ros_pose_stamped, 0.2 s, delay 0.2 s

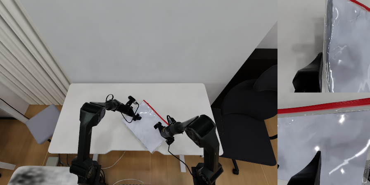R 250 -113 93, 22 14 -97, -72 -64 -26, 100. L 393 73 97, 11 -54 -83, -71 -63 31, 100. Camera -83 10 1103, 55 4 -83, 3 -100 -3
right_pose: {position: {x: 0.2503, y: -0.1134, z: 0.0934}, orientation: {x: -0.903, y: 0.409, z: -0.070, w: 0.112}}
right_gripper: {position: 0.0998}
left_pose: {position: {x: 0.3928, y: 0.0730, z: 0.0975}, orientation: {x: 0.887, y: -0.358, z: 0.162, w: 0.241}}
left_gripper: {position: 0.0998}

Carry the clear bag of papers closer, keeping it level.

right_pose: {position: {x: 0.2693, y: -0.0964, z: 0.0644}, orientation: {x: -0.898, y: 0.404, z: -0.092, w: 0.150}}
left_pose: {position: {x: 0.3602, y: 0.0469, z: 0.0582}, orientation: {x: 0.874, y: -0.368, z: 0.133, w: 0.289}}
